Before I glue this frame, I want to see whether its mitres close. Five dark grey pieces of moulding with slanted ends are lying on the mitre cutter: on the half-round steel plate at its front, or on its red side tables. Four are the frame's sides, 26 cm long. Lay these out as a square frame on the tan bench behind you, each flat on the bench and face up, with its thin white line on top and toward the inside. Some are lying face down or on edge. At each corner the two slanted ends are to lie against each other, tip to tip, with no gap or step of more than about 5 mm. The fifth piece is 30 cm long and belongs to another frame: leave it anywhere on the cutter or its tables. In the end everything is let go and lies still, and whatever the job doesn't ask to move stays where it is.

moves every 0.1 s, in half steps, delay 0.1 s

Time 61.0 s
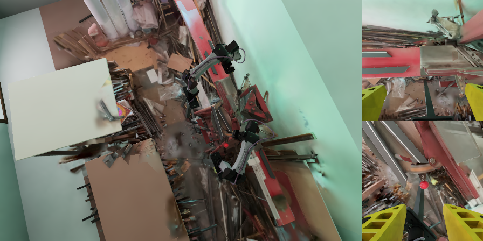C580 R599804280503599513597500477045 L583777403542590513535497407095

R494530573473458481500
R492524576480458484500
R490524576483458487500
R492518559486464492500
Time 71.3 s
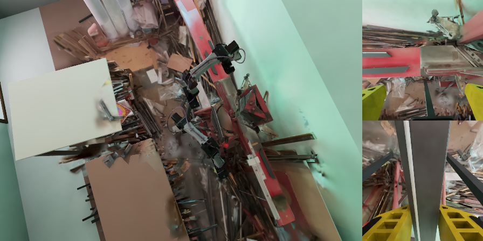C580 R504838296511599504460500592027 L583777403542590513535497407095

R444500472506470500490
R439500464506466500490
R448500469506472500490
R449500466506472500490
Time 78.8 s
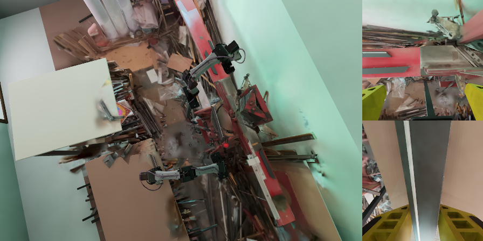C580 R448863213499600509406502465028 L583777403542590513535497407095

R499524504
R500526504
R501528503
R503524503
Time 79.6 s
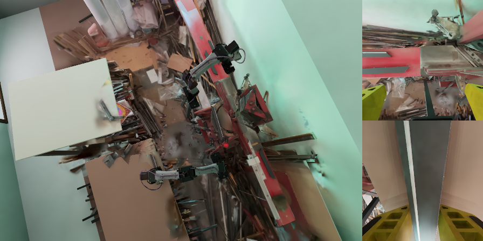C580 R447867213498600509406501465028 L583777403542590513535497407095

R503526503
R503524503
R503526503
R500500500500500500490
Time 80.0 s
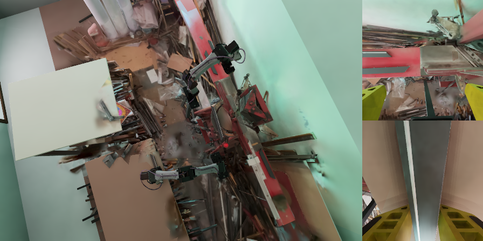C580 R447868213498600508406501465028 L583777403542590513535497407095

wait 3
R500500500500500500540 L500504504504504501500
R500500500500500500540 L501510509505506504500
R500500500500500500538 L504522519512516509460
R498502499500500500507 L505532527517524513460
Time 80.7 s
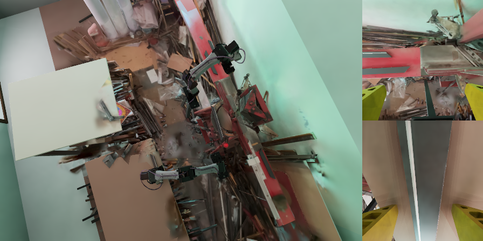C580 R448868213498600509406501465069 L583777403542590513533499406076

R498494499 L506548541523534519471
R498486499 L507554550526540523492
R500468500 L503558553527546525495
R502452501 L503556553529548526500
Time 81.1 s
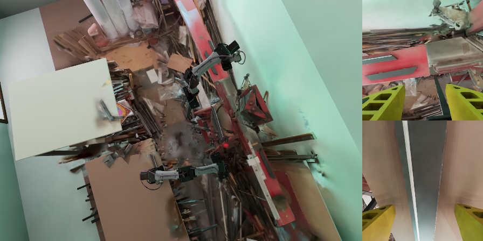C580 R447867213498600508406501465072 L584784408536592515519508402048

R504436501497504501500 L500556551529550526500
R506426502495508502500 L498556551529552526500
R508426501490518505524 L494558549526552527500
R503418499483526511524 L492558548524552526500
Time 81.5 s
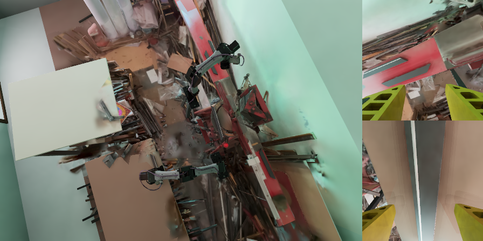C580 R448864213500600508406503466077 L583792415528594518495520402048

R499416502478538517513 L490560548522554528500
R502428507473546520500 L487560546521554529500
R500442506470552523500 L485560544519554529500
R493452502467554524500 L482560540516554530500
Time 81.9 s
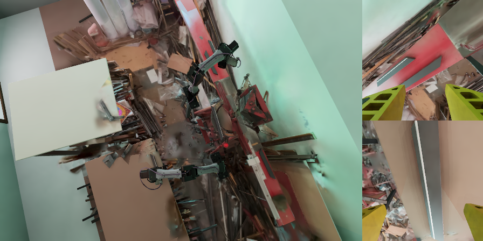C580 R452857215498600499401498483094 L581802422519596521465527410048

R486452497467554526500 L481560538515554529500
R481448495466554528500 L478562536514556531500
R481446495466554528500 L475562533511556532500
R480442497465556530500 L473562532511556532500
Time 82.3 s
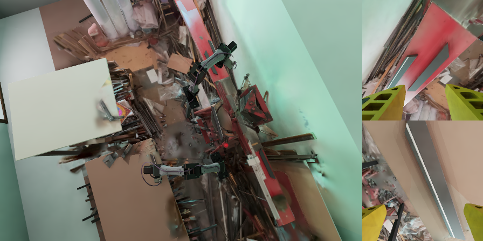C580 R454856216491599487401492509094 L578811427512597523440526424048

R479446498465556530500 L472562530509556533500
R479448498465556530500 L470562529507556533500
R477456498467556530500 L469564525505554532500
R477460498467554530500 L468568522503552531500
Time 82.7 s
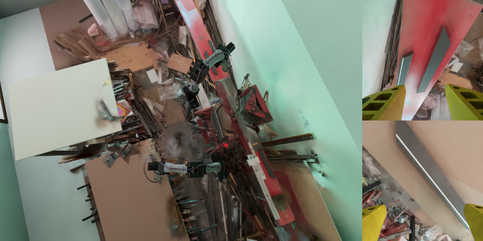C580 R456855217481596480406489532094 L575819430505597524422519440048

R475466499465554530500 L472568517500544528500
R472468500464554531500 L478568513500536523500
R471468504466556532500 L484558509498524516500
R471466504466556534500 L488548504498516510500
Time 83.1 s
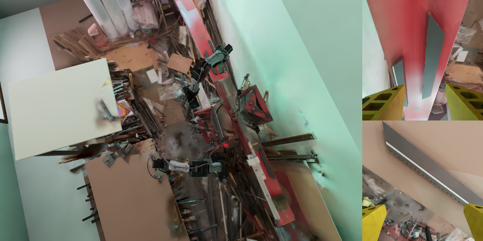C580 R459858217469591474420490559094 L572829433499597525409509459048

R467462502466554534500 L490530503499510508500
R464460505465554536500 L490520498498506506500
R463458507467554537500 L489514496498504506500
R465458508467556537500 L488516493495502507500
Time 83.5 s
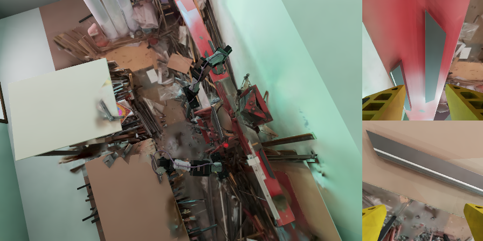C580 R461861218458587472436493576094 L573831434500597526408510462048

R461462507469550537500 L486514492495502507500
R457464505471546536500 L486514492495500507500
R449472504478538535500 L486514492495500507500
R449482504482528530500 L490510494496500505500
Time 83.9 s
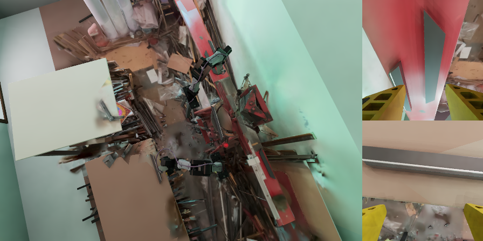C580 R460863218444579474457500590094 L572832434498597526408508463048

R455490504488520525500 L491506495
R468504505491514518500 L495502496
R476506501495510513500
R478502502498508512500
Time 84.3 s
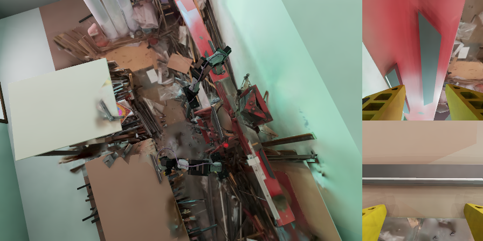C580 R457866219439575474463502593094 L571833433497597525407507463048

R476500501498508512500
R474496501499506515500
R475498499499506513500
R477502498498506510500
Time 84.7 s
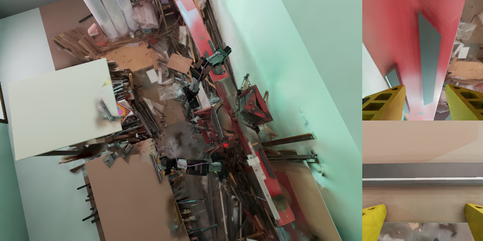C580 R456867219437574475464501593094 L571833433497597525407507463048

R482502497499504508500
R488502498498504506500
R493502495
R495502496
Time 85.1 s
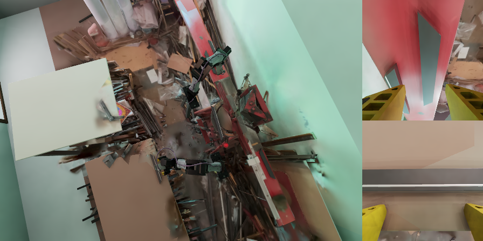C580 R454867219435572475464500593094 L571833433497597525407507463048

R495502496
R495502496
R497502497
R499502497
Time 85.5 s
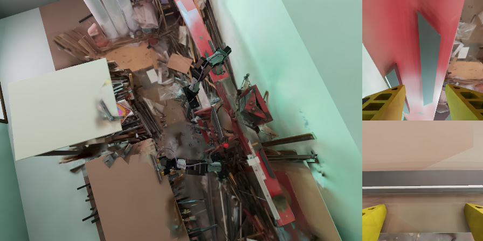C580 R453867219434571475465500594094 L571833433497597525407507463048

R501502496
R503502497
R503502497
R505502498
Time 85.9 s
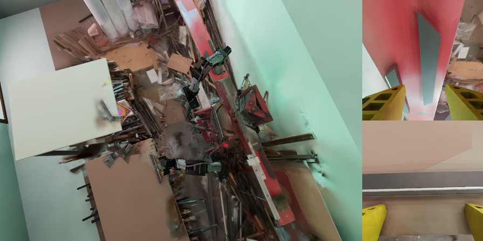C580 R453867219433571476466500594094 L571833433497597525407507463048

R505502498
R505502498
R505502498
R504502500
R504502500
R504502500
R504502500
R504502500
R503502499
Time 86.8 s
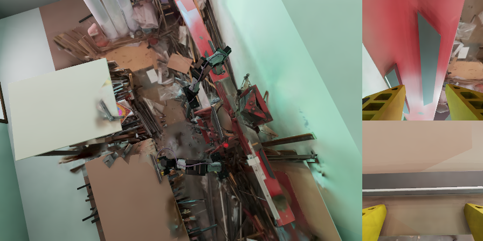C580 R453867219433570476466500594094 L571833433497597525407507463048

R503502499
R503502499
R503502499
hold
R503502499
R501506498 L497514497
R497508497 L493530495
R488512493 L495550496
R480518490499500502500 L504558501
R469520486 L511558511506500496500
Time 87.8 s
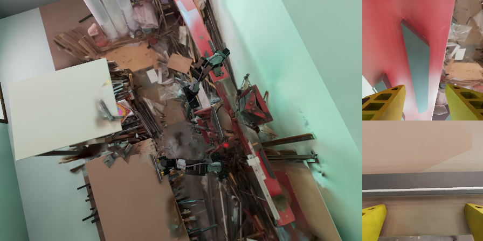C580 R452867219433570476466500594094 L568838431495597522407504463048

R463524484499500504500 L517560513506500496500
R459524484 L517544513
R458526486499504502500 L517526513504500495500
R458526486500504500500 L512522509
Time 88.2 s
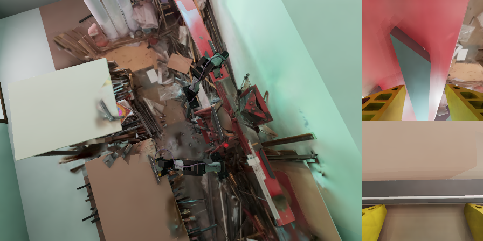C580 R445867216430566473464500593094 L569845431496597524407506463047

R458526486500506500500 L509514505
R456526487500506500500 L507510505
R456526487500506500500 L506510502
R455526489501506498500 L504510501
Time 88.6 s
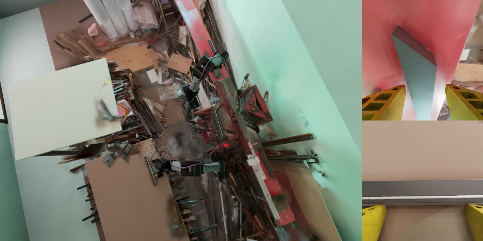C580 R436867212427562471463500593094 L570846432497597525407507463047

R455526489499508497500 L502508501
R453524488501508498500 L503504499
R455524489498508499500
R454526491500508500500 L501500498500500500460
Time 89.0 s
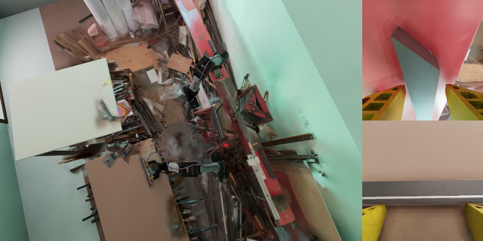C580 R428867209425559470463500593094 L570847432497597525407507463047

R454524491500508500500 L500500500500500500460
R452524490500508500500 L498500499500500500473
R453526488500506500500 L498502499500500500474
R453524488498506499500 L501500498500500500474
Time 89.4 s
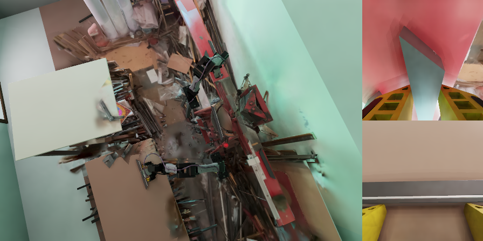C580 R419867206423556469463500593094 L570847432497597525407507463027

R452524490498508499500 L501502498499500502474
R452524490500508500500
R454526491500508500500
R470526495501508498500
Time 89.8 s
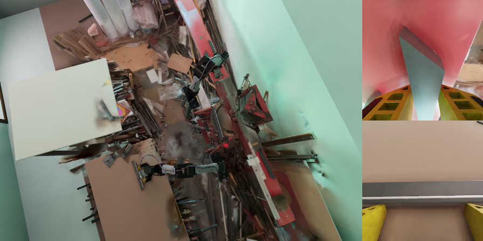C580 R411867203421552468463500593094 L570847432497597525407507463027

R475524497500508496500
R479524498500506496500
R475522499501506498500
R482524502501506498500
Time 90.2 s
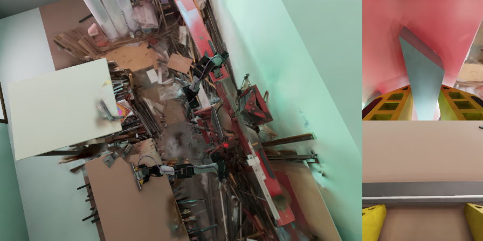C580 R407867202420551469463500593094 L570847433497597525407507463027

R489518502501506496500
R489516502501506496500
R487512501501506498500
R487510501501506498500
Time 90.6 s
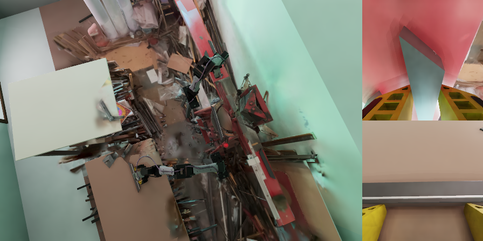C580 R405867201420551469463500593094 L570847433497597525408507463027

R489506502501506498500
R487502501500506500500
R488502504500506500500
R488504504499506502500
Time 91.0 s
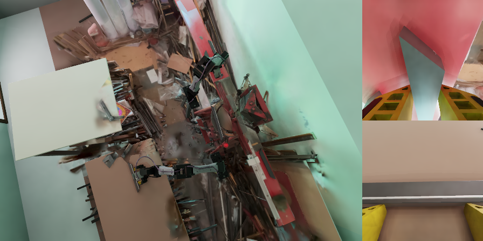C580 R404867201421552469463500593094 L570847433497597525408507463027

R490502505499506502500
R490502505499506502500
R490502503499506502500
R490504505499506502500
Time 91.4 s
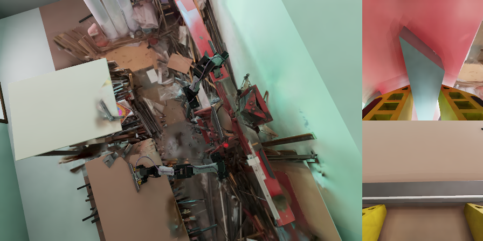C580 R404867201421552469464500593094 L570847433497597525408507463027

R492504503499506502500
R494502504
R498504506
R498502506
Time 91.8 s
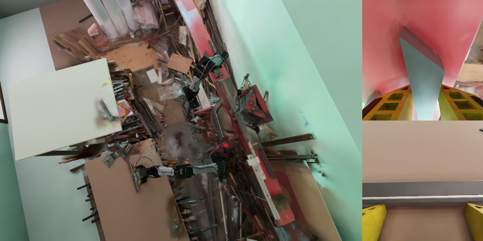C580 R403867200420552470465500594094 L570847433497597525408507463027

R500502504
R500502504
R501504503
hold
R501504503
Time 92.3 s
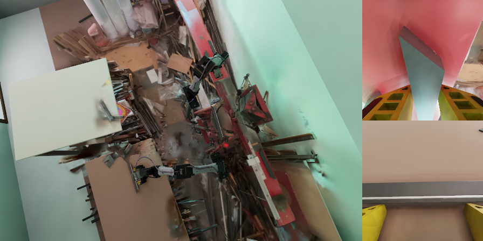C580 R403867200419551470466501594094 L570847433497597525408507463027

R501504503
R501502503
hold
hold
R501504503
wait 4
R506500502 L502490501
R507498503 L499482502
R517490506 L503458499501500498490
R527484508 L505434498501500496490
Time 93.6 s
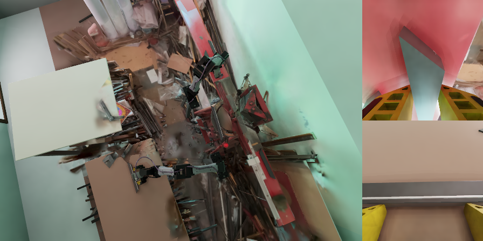C580 R403867200419550470466500594094 L569847432496597524408505462027

R543464512 L521400491502498488490
R553444518 L534372483505496481490
R551430524503500497500 L546366470506494472490
R541416526504502501500 L546378458503494471490
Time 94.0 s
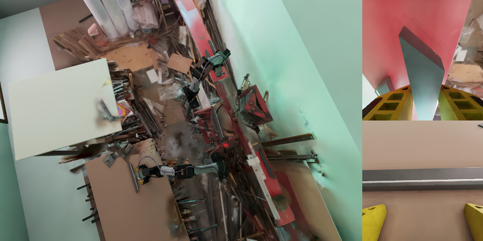C580 R411867202421554471466501594094 L573834431500597525409510460027

R530400528504502506500 L541396449498492471490
R511400521503500510500 L528424461497494480490
R503392525508502514492 L526422459498494478490
R499384530513502518492 L529412458497492473490
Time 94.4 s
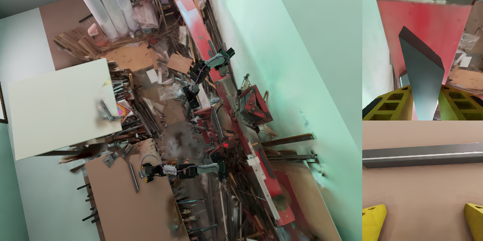C580 R419867206426561473468503595091 L577825424506597522411515456027

R504378536517502517495 L534398449499492470490
R492374531517502522500 L531406458501494470490
R489378539522502521500 L524408454498494471490
R494386545527502519500 L520410448495494473490
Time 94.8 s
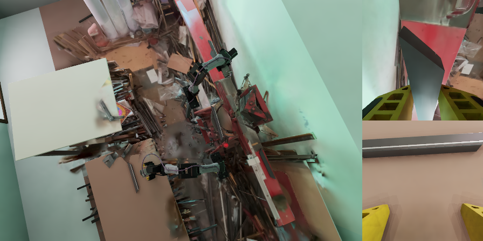C580 R423864210428566478470499595087 L581816418514597520414522453027

R502394552531504514500 L522402438494494470490
R497398546528502517500 L519410450496496471490
R499398547528502515500 L510410446494494470490
R503398548531502514500 L505412442492494471490
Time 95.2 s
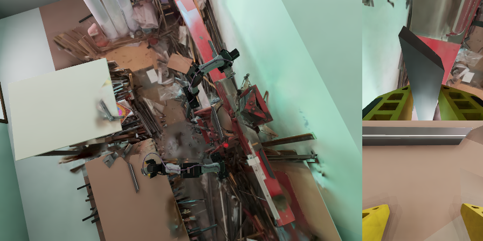C580 R428863217431571488472488595087 L584806410523596517419528449027

R507398554532502510500 L505404431490494470490
R500398545529500513500 L507412443494496472490
R501398548530500511500 L499414442492496471490
R509402549531500510500 L492416437489496472490
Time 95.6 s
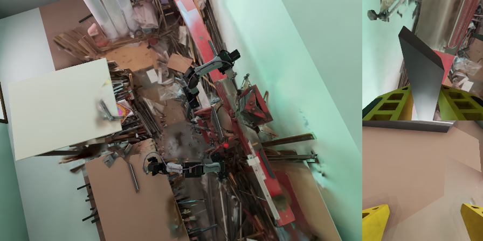C580 R432861223435576498472479594087 L585798402530594513423532445027

R519404552532500506500 L489410427487496472490
R509406544528498511500 L491416439491498473490
R512404547529498509500 L486422435488500474490
R518404549532496506500 L480428428484502475490
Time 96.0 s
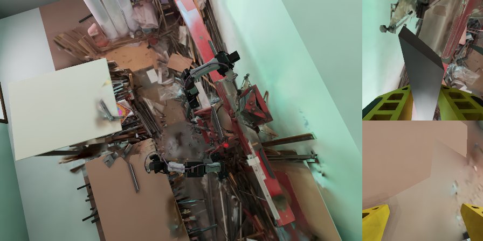C580 R438859229441580508471470591087 L584789393537592508427535442027

R526406555533498502500 L478428419482504474490
R531402559537496499500 L475432409480512473490
R537402561537496497500 L473440402480516475490
R537408555536496496500 L477450410479518477490
